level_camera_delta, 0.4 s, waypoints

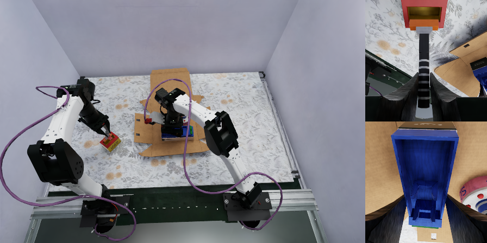R -29 857 475, -14 99 -8, -5 7 100, 56. L -338 751 408, -1 100 2, 58 -1 81, 15. Camera 913, 0 85 53, 100 1 0

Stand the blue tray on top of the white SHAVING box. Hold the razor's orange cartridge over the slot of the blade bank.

R494474501505503508510 L500500500500500500485
